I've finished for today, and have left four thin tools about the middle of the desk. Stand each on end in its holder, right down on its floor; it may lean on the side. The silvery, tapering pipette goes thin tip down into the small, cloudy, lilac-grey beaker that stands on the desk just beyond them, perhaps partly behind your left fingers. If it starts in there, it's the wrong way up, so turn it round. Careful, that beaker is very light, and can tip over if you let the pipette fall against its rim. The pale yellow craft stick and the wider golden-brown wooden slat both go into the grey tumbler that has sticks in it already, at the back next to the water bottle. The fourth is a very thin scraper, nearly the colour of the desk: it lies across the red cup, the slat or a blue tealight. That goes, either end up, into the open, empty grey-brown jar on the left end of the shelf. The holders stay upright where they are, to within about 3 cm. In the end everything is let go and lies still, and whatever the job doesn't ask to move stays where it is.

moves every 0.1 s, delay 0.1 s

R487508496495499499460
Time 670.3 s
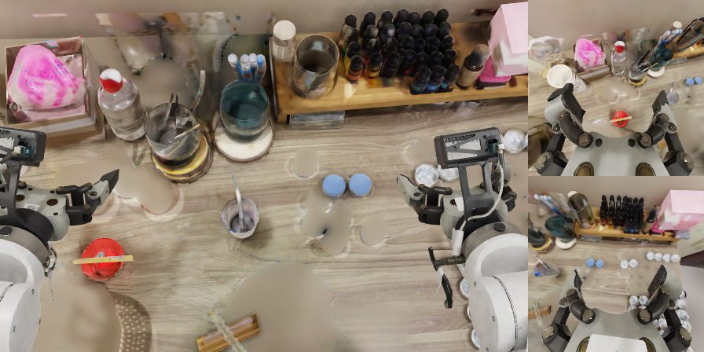C572 R564706323488557581599499516122e576702200 L442699322511555583599499487121e434698199

R474515492489497497460
R467516492488496497460
R468514494489496497460
R467516493488496497460
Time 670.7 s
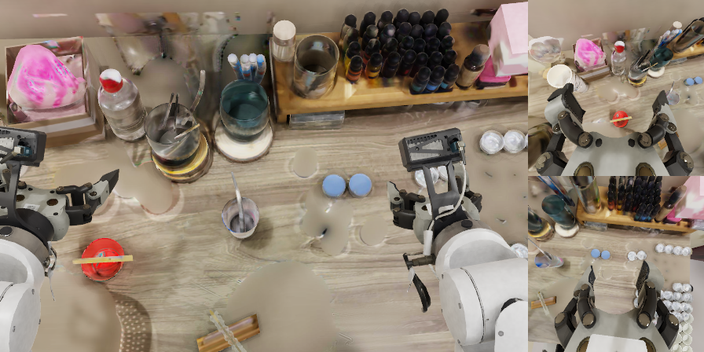C572 R555713319488569571598497520070e574703204 L442699322511555583599499487121e434698199

R467515493488497498465
R467515493488497498481
R467515493488496497493e491499522
R467515493488496497500e542489537
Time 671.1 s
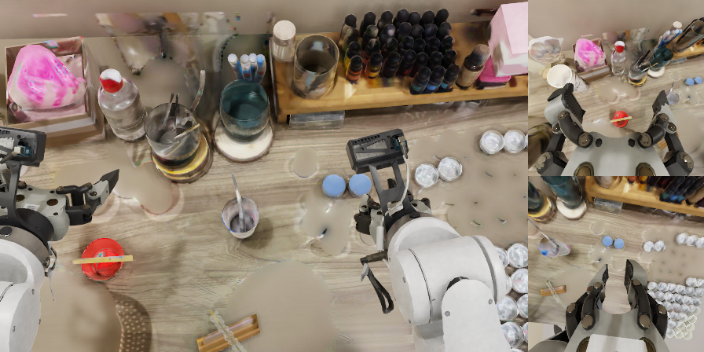C572 R542720315489582556597497524029e573701214 L442699322511555583599499487121e434698199

R468515492489496497500
R485521491488495490500e580445578
R489519494489495489500
R483513496490496492500
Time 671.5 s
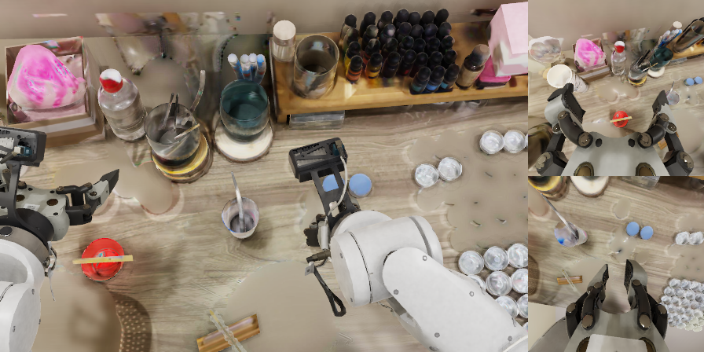C572 R528728309488591539595500530029e594689237 L442699322511555583599499487121e434698199

R474512491489496495500
R472512491489496495500
R472511489489496496500
R472511486489496496500
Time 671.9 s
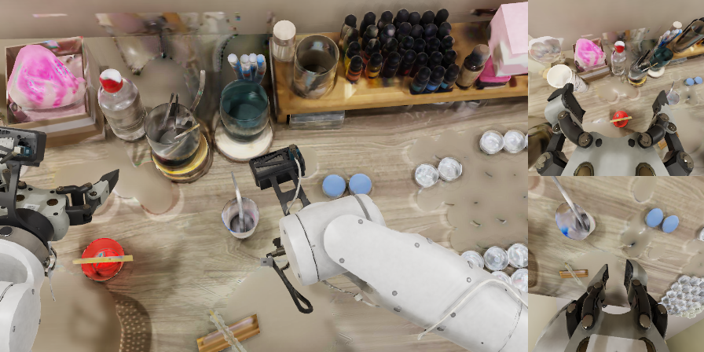C572 R518734304493597522594499535029e591678254 L442699322511555583599499487121e434698199

R471511484489496496500
R471511483489495496500
R472510482490494495500
R473510481490493495500
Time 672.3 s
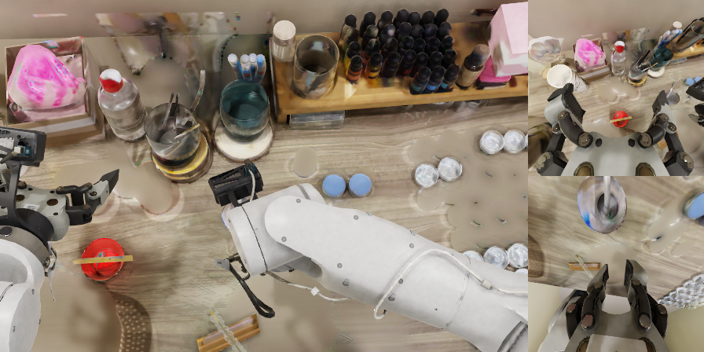C572 R507739296498600504592500540029e580673263 L442699322511555583599499487121e434698199

R472510480491492495500
R472510480492492495500
R474509480492492495500
R483505488495495496500
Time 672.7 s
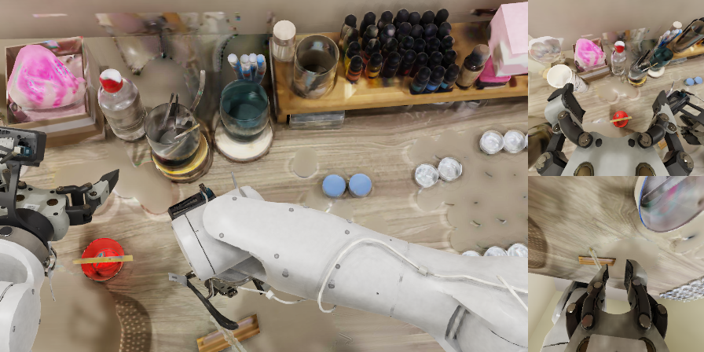C572 R496744287506599490587500550029e566669267 L442699322511555583599499487121e434698199

R486504491496496497500
R487505490496496497500
R487505490496496498500e479489504
R489503492497497498500e482488504
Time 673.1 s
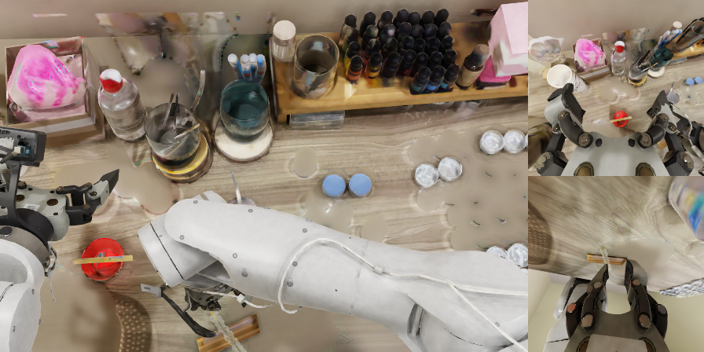C572 R490746282511598484584500555029e556667268 L442699322511555583599499487121e434698199

R493502498499497498500
R493502496498497499500
R494502495
R494502494498499499500e488489503
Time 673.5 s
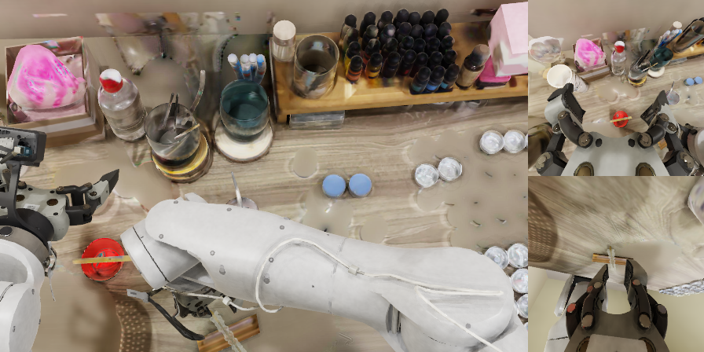C572 R488747281513597481582500558029e551664269 L442699322511555583599499487121e434698199

R494502494498498498500e486487503
R496501501500497498500
R496501498
R498501498
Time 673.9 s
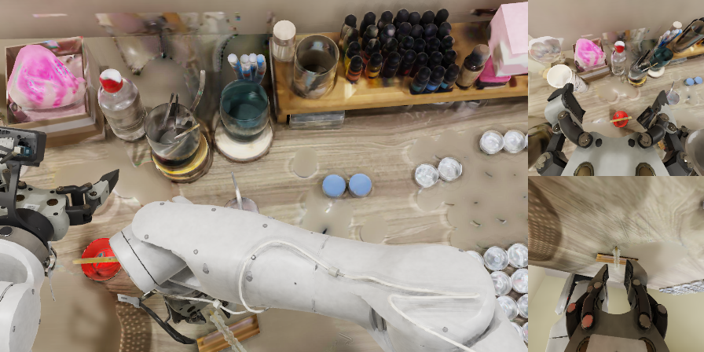C572 R485748279515597479580500560029e547661269 L442699322511555583599499487121e434698199

Re497494502
Re497493502
R501499503
hold
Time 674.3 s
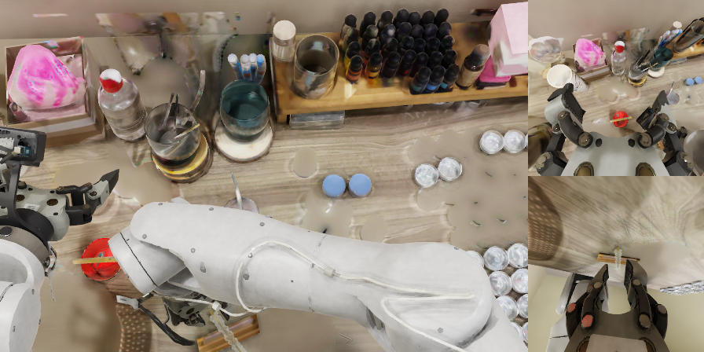C572 R485749278515596478580501560029e546660269 L442699322511555583599499487121e434698199

hold
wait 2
R499508500
R499514501
R501515499
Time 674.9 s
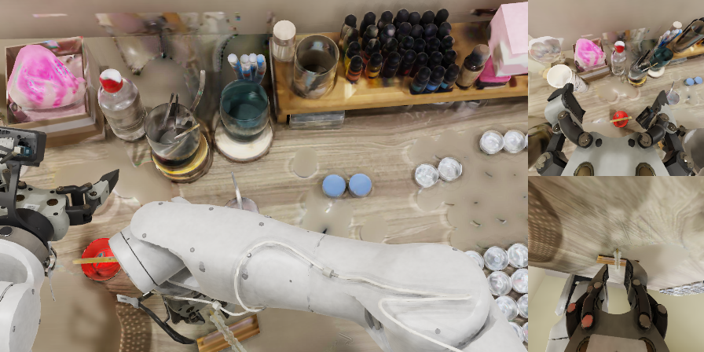C572 R485750279515597479580501560029e545660269 L442699322511555583599499487121e434698199

R500512500
R500510500e492497499
R500509500e493495500
R502507503
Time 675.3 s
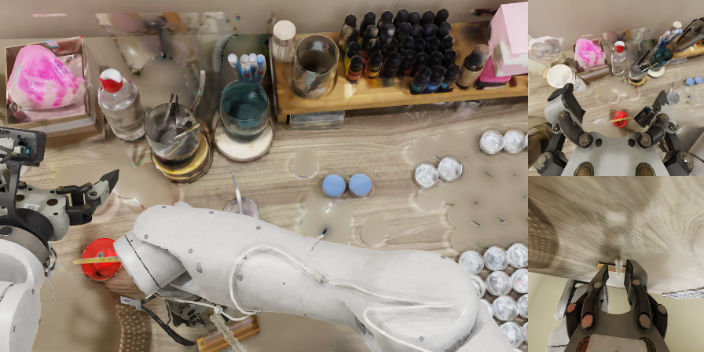C572 R485755278515596478580501560029e543662268 L442699322511555583599499487121e434698199

R501506501
R500507499
R500507500
R499504500
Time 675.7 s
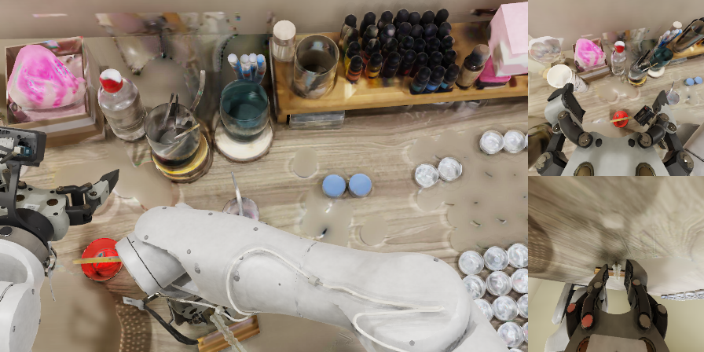C572 R485757279515597479580501560029e542662267 L442699322511555583599499487121e434698199

hold
hold
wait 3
R500500500500500499494
R501500500500500500494
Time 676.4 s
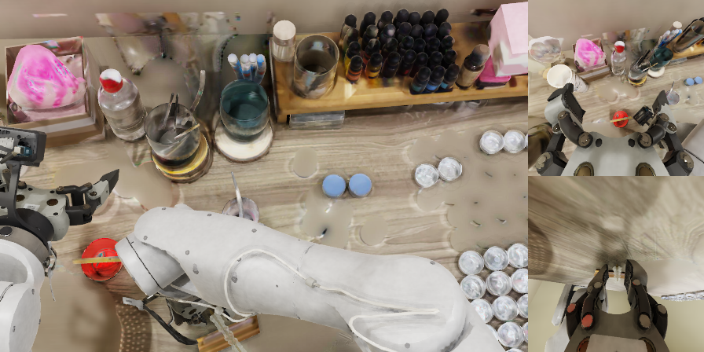C572 R485758279515597479580500560028e541662267 L442699322511555583599499487121e434698199

R500500499500500500488
R501500500500500500488
R501500500500500500489
R501500500500500500492
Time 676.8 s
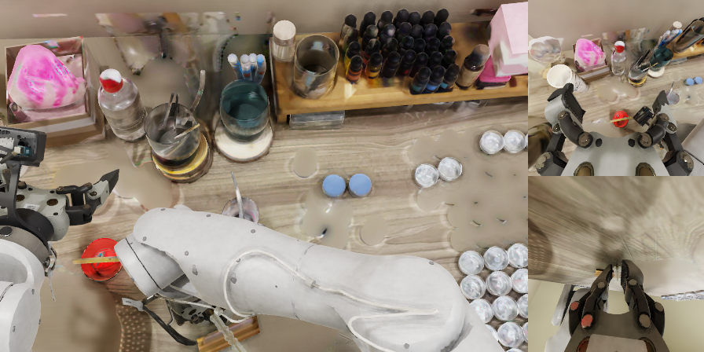C572 R485758279515596479580500560013e541662267 L442699322511555583599499487121e434698199

R501500501500500500494
R501500501500501500495
R501500501500501500495
R501500501500500500495
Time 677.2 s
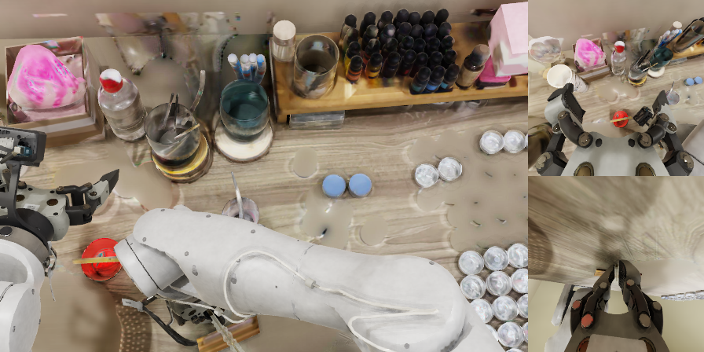C572 R485758279515596479580500560006e541662267 L442699322511555583599499487121e434698199

R501477501500500500504
R501455501
R499466503
R500489504
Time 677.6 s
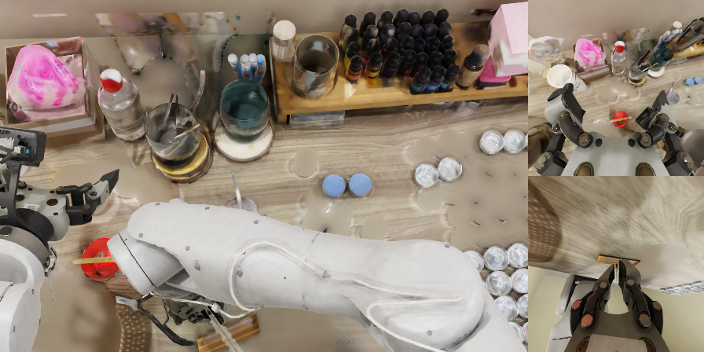C572 R485748278516596479580500560006e544658270 L442699322511555583599499487121e434698199

R502499500
hold
hold
hold
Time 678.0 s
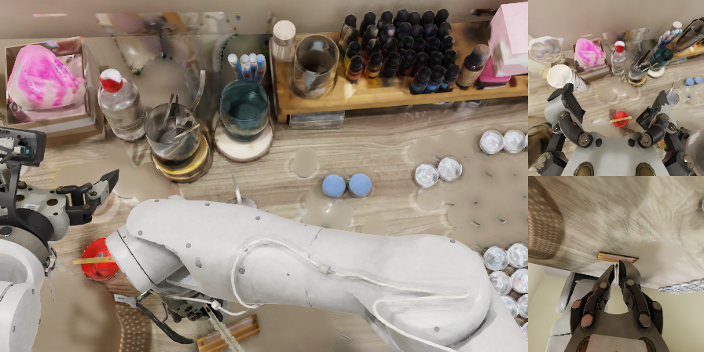C572 R485747279515597479580500560006e546655271 L442699322511555583599499487121e434698199

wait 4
R505481514507501503500
R511462528514501507500
R514453538517501509500
R515453537517501509500
R515453536517501508500e540468507
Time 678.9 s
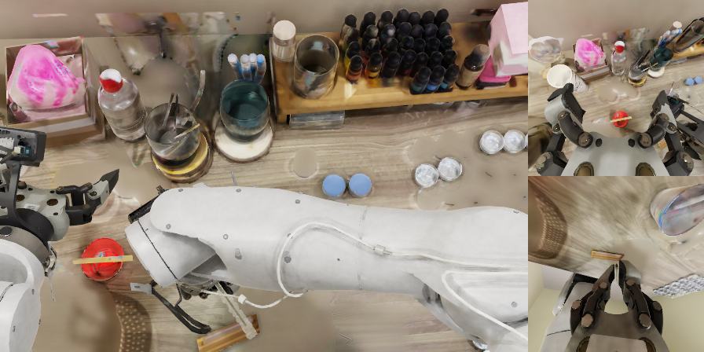C572 R489733289506600497581497558006e559647276 L442699322511555583599499487121e434698199

R515453536516501508500e538469503
R517457541517501508500
R519462545517502509500
R518473540514502507500
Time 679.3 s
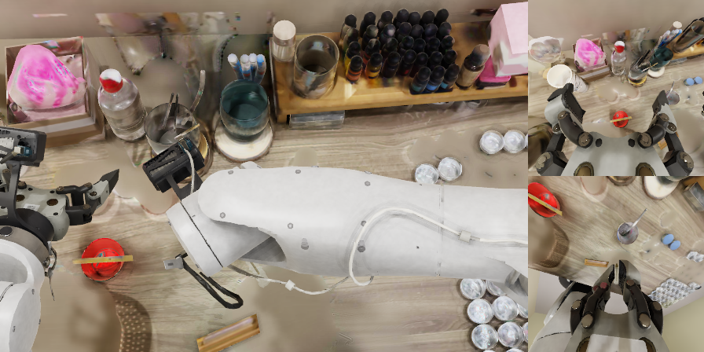C572 R494715305494598520583494556006e574637277 L442699322511555583599499487121e434698199

R516482535511501506500
R514486532510500505500
R510490522507501504500
R509490522507501504500e514506495
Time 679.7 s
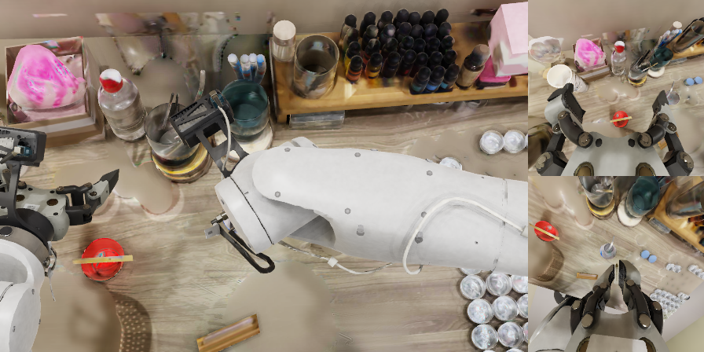C572 R500707319486592535584492554006e584636275 L442699322511555583599499487121e434698199

R511488528509500505500
R514487531510501505500
R510492521507501503500
R509492521507501504500
